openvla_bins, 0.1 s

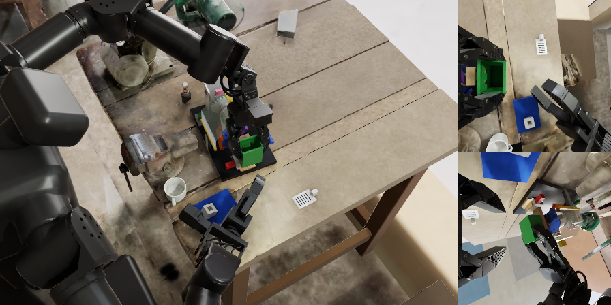R 71 85 1267, 42 -66 62, 32 -53 -79, 72. L 59 2 1311, 12 79 60, -93 30 -21, 60. Camera 1211, 0 -55 -84

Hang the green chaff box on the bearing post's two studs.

128 128 128 128 128 128 180 128 128 128 128 128 128 48
